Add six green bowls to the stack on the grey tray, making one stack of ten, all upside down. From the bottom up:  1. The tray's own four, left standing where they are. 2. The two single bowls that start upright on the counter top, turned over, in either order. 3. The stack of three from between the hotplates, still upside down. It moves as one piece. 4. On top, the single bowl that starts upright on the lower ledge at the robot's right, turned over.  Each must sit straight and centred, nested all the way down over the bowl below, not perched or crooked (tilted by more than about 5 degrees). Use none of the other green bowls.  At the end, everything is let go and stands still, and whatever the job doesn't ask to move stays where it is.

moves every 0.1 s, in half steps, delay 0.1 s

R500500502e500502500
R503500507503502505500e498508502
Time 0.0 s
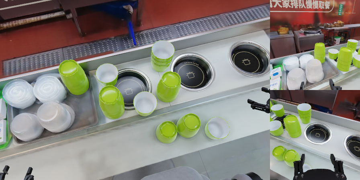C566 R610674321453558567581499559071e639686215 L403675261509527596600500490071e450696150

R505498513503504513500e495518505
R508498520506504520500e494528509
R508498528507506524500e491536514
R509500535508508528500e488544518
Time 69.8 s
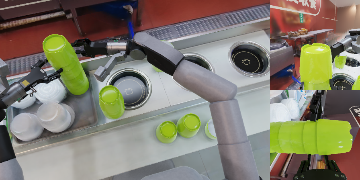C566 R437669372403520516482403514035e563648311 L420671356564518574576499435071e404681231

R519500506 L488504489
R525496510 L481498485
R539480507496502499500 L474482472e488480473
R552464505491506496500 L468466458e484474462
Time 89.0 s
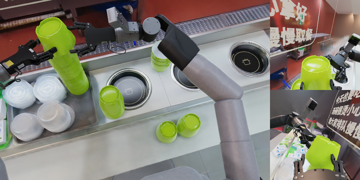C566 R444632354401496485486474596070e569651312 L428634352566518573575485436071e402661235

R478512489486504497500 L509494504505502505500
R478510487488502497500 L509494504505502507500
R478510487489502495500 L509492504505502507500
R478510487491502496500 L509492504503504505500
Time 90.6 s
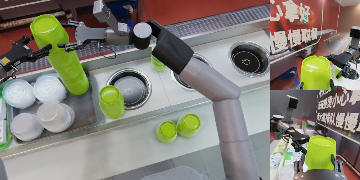C566 R437632358400498500500494600071e567651312 L422635356559522578580497440071e403660235

R484506480495498497500 L518494502
R484506480 L518494502502504502500
R482506480497496497500 L516494502503504503500
R482506480496496499500 L516494500503504503500
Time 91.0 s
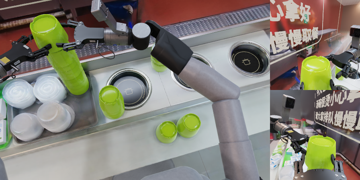C566 R436633359400499503503498600071e566651312 L422635356558522578581498441071e403660236

R482506478496496499500 L516496500
R482506478494496499500 L518496500
R484506478 L518496500
R487506477 L520496500502506502500
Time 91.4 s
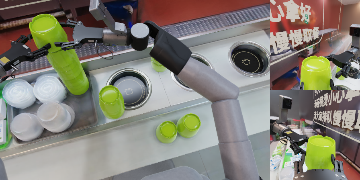C566 R435632360400499504504500600071e566651312 L421635357557522579581499441071e403660235

R489506477500494498500 L521494498502506502500
R489506477500494498500 L523494499
R489506477500494498500 L523496499
R489506477500494498500 L521496498
R489506477498494498500 L521496498
R489506477498494498500 L523496499
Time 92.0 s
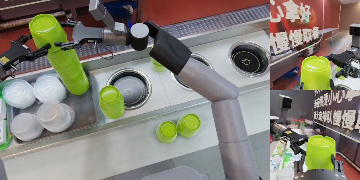C566 R435633360400500504504500600071e566651312 L421635357557523579581500441071e403659236

R489506477500494500500 L521494498
R489504477500494500500 L521494498
R489506477500494500500 L521496498
R489506477498494498500 L523496499
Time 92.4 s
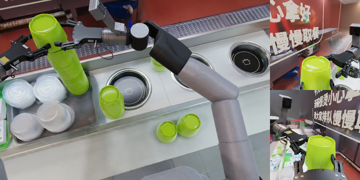C566 R435632360400499504504500600071e566651312 L421635357557523579581500441071e403659236

R489506477498494498500 L523496499
R489504477500494500500 L521494498
R489504477500494500500 L521494498
R489506477500494500500 L521494498
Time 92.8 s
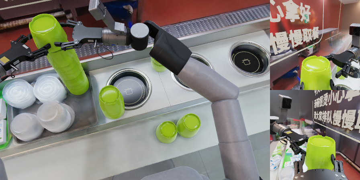C566 R435632360400499504504500600071e566651312 L421635357557523579581500441071e403659236

R489506477500494498500 L521496498
R489506477498494498500 L521496498
R489514475498494498500 L523504499
R490522473500494500500 L523514497
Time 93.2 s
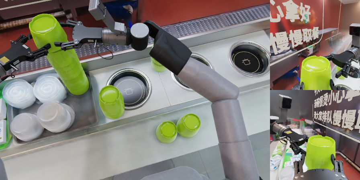C566 R435633360400500504504500600071e566651312 L421636357557523579581500441071e403660235

R492528472500494500500 L526520495500506498500
R492530472498494498500 L526522495498506498500
R492532474498492498500 L524522495500506498500
R489532475500492500500 L521522497500506500500
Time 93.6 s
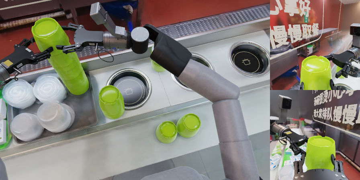C566 R435637359400500505505500600071e567653312 L421640356557523579581499441071e402662234

R489534475500494500500 L523524497500506500500
R491536475498494498500 L523524499502506500500
R491536475498492498500 L523524497500506498500
R489536475500492500500 L523524497500506498500
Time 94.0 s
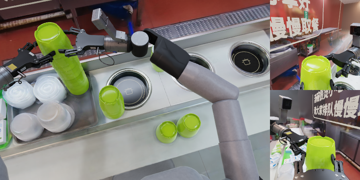C566 R435643359400500504504500600071e568656313 L422646356557523579581499441071e401664232

R489536475500494500500 L521522497502506500500
R491536475498494498500 L523524497500506500500
R491530475498494498500 L523518499500506498500
R491526477498494498500 L523512499502506498500
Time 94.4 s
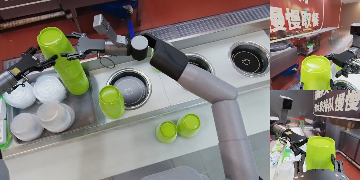C566 R435648359400499504504500600071e569658313 L422651356557523579581499441071e401666230

R493518484498494498500 L515504497502506500500
R498514489498494498500 L509502498500506500500
R503512497 L501502496
R510510502 L493504494
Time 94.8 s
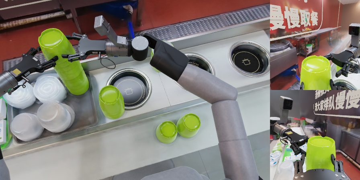C566 R436648359400499502502500600071e569659313 L422651356559522578580499440071e401666230

R518506504 L486502491
R523500505 L478500487
R538482502 L469482473
R552466495 L462466461
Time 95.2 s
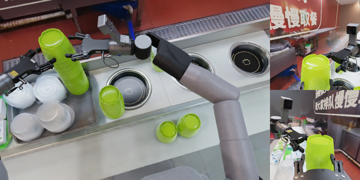C566 R440648359400501502502500600070e574658313 L419651352560523577579499438071e401665228

R573450496 L450450448
R583444494 L444440438
R554462498 L461460463
R518486500 L484484488
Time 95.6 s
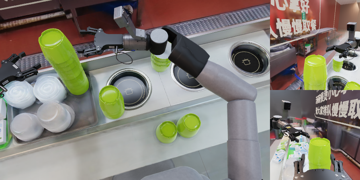C566 R452639358400500502502500600070e583656313 L411642343560523577579499439071e400663224

R501504496
R500504498
hold
hold
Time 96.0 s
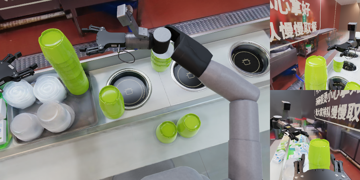C566 R453638358400500502502500600070e585655313 L410641342560522577579499439071e399662223

hold
hold
hold
hold
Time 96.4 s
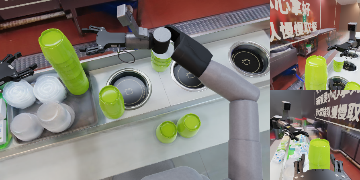C566 R453638358400500502502500600070e585655313 L410641342560522577579499439071e399662223

hold
hold
hold
hold
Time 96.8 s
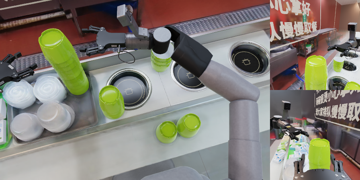C566 R453638358400500502502500600070e585655313 L410641342560522577579499439071e399662223

done
